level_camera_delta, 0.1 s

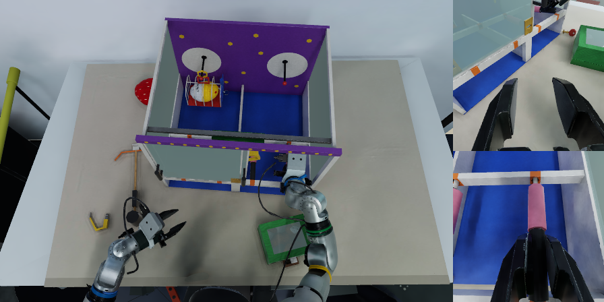R 179 942 342, 6 70 71, 100 0 -8, 16. L -145 895 179, 76 35 55, 59 0 -81, 37. Camera 1044, -1 92 39, 100 1 0

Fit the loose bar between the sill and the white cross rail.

R501500502500500500484 L500500500500500500499
